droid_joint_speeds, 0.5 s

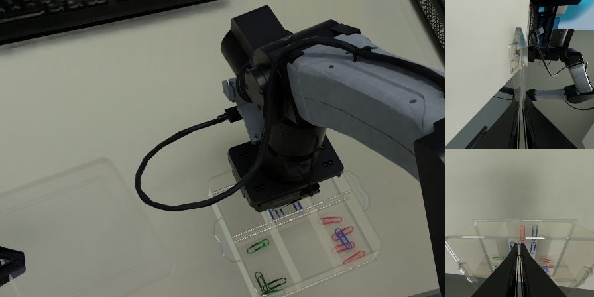R joints 27 114 76 -52 -3 4, 313 -57 22, -3 5 -100, 39 -92 -6, 7. L joints 37 99 44 -83 63 47, 201 195 118, 27 -91 -30, 16 -27 95, 8. Camera 2 -7 707, 48 1 -88, 2 -100 -1

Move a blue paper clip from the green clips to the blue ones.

[0.00, -0.11, 0.01, -0.03, 0.00, -0.01, 0.86, 0.00, 0.00, 0.00, 0.00, 0.00, 0.00, 1.00]
